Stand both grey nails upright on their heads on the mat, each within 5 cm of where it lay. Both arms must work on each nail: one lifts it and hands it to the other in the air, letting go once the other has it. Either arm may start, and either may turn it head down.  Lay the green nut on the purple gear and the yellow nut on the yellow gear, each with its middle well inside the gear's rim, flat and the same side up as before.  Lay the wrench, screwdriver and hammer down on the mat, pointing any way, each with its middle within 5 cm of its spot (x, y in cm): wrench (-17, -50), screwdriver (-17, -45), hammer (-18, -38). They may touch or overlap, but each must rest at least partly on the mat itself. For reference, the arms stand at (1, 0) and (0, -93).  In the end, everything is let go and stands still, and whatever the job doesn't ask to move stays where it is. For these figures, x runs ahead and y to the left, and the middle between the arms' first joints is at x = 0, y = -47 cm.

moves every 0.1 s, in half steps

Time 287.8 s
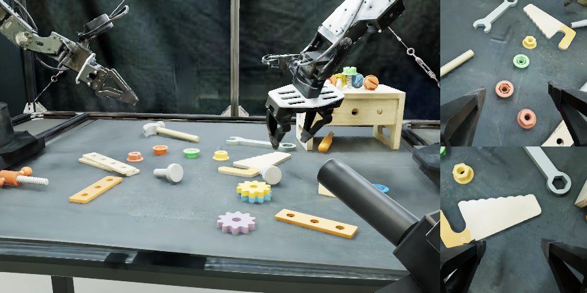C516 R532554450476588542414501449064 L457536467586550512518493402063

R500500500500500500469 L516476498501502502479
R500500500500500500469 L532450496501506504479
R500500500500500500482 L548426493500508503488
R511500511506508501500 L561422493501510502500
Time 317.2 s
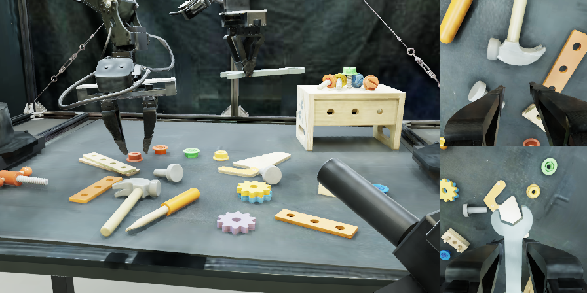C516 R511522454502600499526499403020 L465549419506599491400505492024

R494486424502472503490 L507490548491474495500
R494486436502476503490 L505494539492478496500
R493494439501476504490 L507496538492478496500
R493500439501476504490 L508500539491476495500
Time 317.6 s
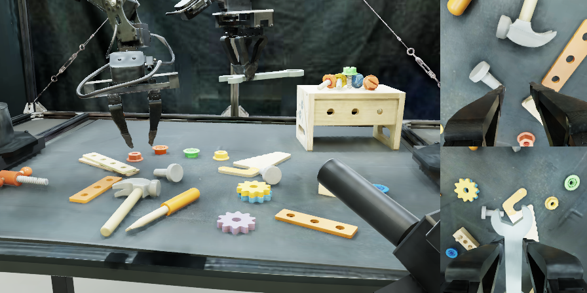C516 R510522441502600500539499408020 L466548425510599487402507479024

R491502426501474504490 L510500545489474496500
R492500438501478504490 L510498535492480496500
R489504440501478504490 L510502535492480496500
R488508439501476504490 L512504539491478495500
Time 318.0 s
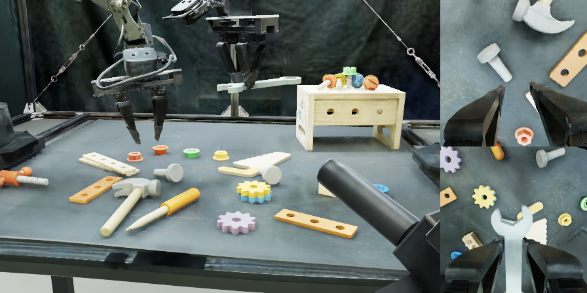C516 R509524428501600500552499415020 L468548432515597483407508465024

R486516430501472502490 L516506546489474493500
R489514443501478502490 L511504537492480496500
R486524445501478502490 L513506536492480496500
R482530443501476502490 L514508537492480496500
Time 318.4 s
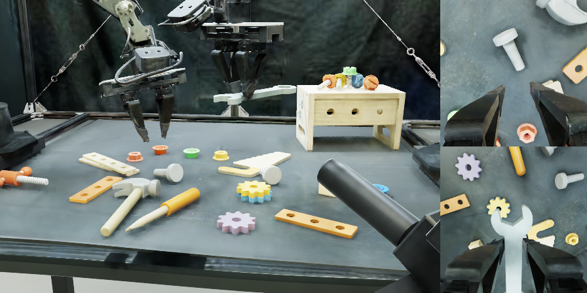C516 R507528417501600500563500423020 L471549439520596480412508453024

R478538436500472500490 L517510545491476495500
R484528447500478500490 L513510536492480496500
R476528450500478503490 L513514536492480499500
R470530448501476504490 L514516537490478497500
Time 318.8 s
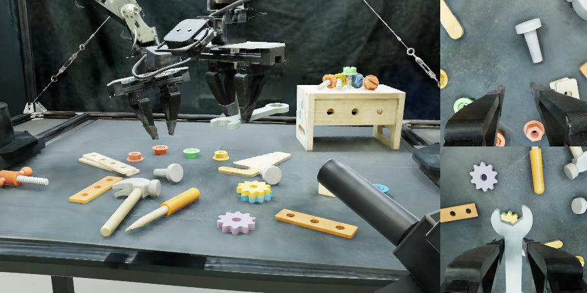C516 R505535408502600501573499432020 L474550445526594478418509443024

R463538440501472504490 L516520543490474497500
R469526450500478503490 L511518534492480499500
R466530456498478504490 L513516533492480499500
R460538458498476504490 L513518536492478499500
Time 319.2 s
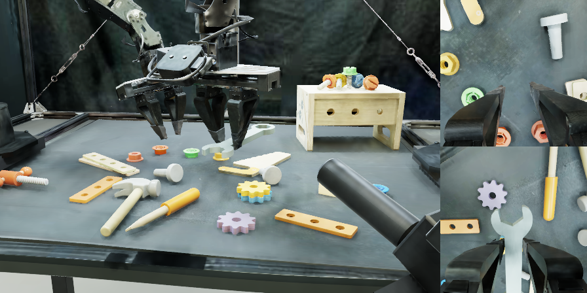C516 R502541399503600501581498442020 L476551450530592476425508434024

R456546453499472506490 L517518545490474497500
R464530460499478506490 L511516534492480499500
R462534464498478504490 L510516533492480499500
R454538470498478504490 L512514531490480497500
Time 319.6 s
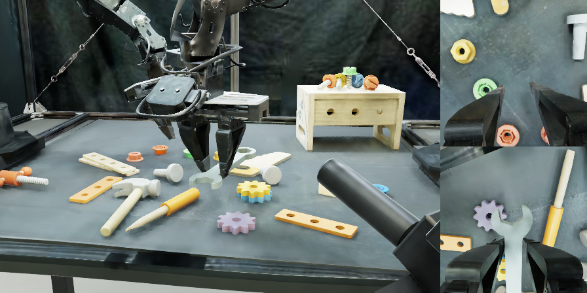C516 R496551392502600501589498455020 L479553457536590476435505424024

R452540471498478504490 L513514536492480496500
R456534473501480504490 L510514533493480498500
R470516480499486506490 L504512522496486501500
R479514489499492506490 L503512518496488501500
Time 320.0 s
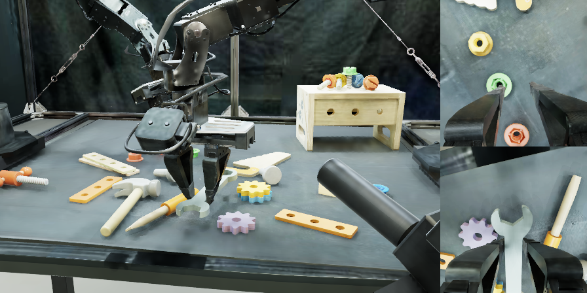C516 R492559389502600501593498464020 L481553461540588476442504418024

R482514496498496504490 L505510519493486501500
R486516498 L506508524494484499500
R486512498 L506508521494486499500
R487508500 L505508516496490498500
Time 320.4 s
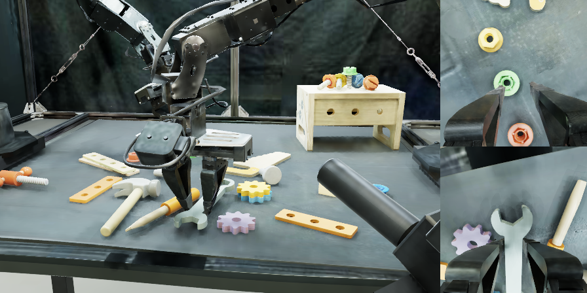C516 R491562388502600501594498465020 L482554464543587476448502414024

R490506500 L504508515497492500500
R490506500 L503508513497492500500
R493508501 L503508513496492501500
R494508502 L503508513496492501500
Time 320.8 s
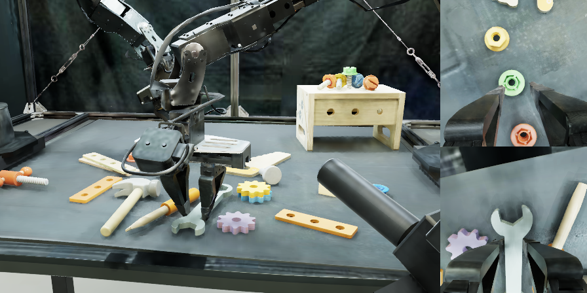C516 R491564388501600501594499465020 L483554465544586476452501412024

R497506502 L503506513497492500500
R497502502 L502506509
R494500502 L501504504
R495500504 L500506503
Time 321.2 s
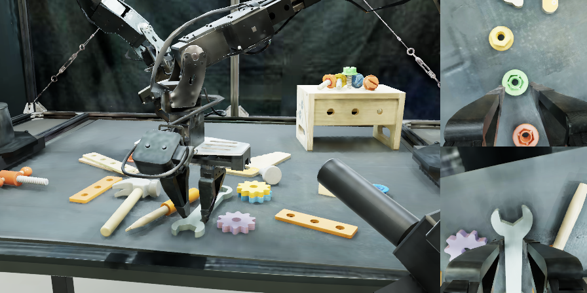C516 R491565388501600501594499465020 L483554466545586476454500411024

R495500504 L498506504
L498506504
L498504504
L497504502
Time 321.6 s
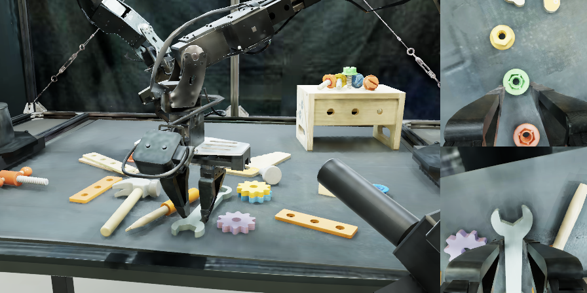C516 R491565388501600500594499465020 L483555467545586477454500411024

hold
hold
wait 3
L504512499500502500523
L506524498500500500523
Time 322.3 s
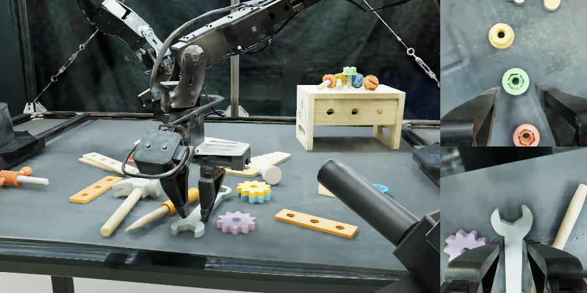C516 R490565388501600500594499466020 L483556467545586476454500411040

L508526497500500500512
L509522495
L507518492
L507516492
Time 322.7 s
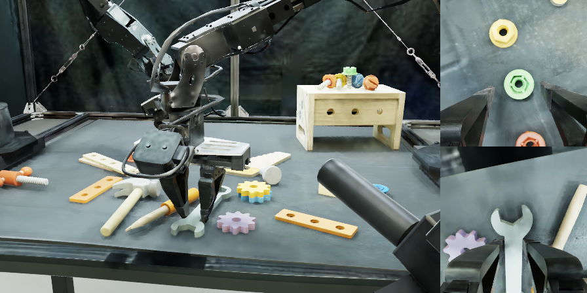C516 R490565388501600500594499466020 L484561467545586477455500411046

L507514492
L507514492
L505512491
L505506491
